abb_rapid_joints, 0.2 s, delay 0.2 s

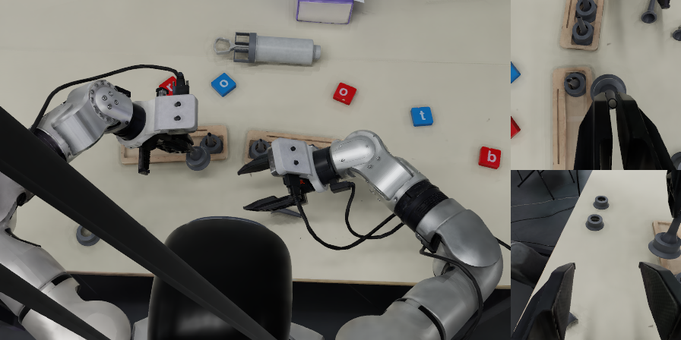R joints -66 -54 70 9 53 -7 58, 265 3 114, -19 90 -40, 97 23 6, 50. L joints -94 70 -92 6 -56 15 -53, 325 98 119, 10 -60 -80, -99 -7 -7, 6. Camera -77 -31 955, 40 3 -91, 7 -100 0
T_ROB_R: MoveAbsJ [-66.0,-53.7,69.8,9.2,53.4,-6.7,57.7], vmax, fine, tool0;
T_ROB_R: g_MoveTo 49.5;
T_ROB_L: MoveAbsJ [-93.9,69.5,-91.9,5.6,-56.0,14.8,-52.7], vmax, fine, tool0;
T_ROB_L: g_MoveTo 6.0;

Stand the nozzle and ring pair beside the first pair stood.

T_ROB_R: MoveAbsJ [-69.1,-56.7,72.5,3.7,51.3,2.4,52.7], vmax, fine, tool0;
T_ROB_R: g_MoveTo 49.9;
T_ROB_L: MoveAbsJ [-93.5,54.2,-94.5,30.7,-50.9,12.8,-61.9], vmax, fine, tool0;
T_ROB_L: g_MoveTo 0.0;
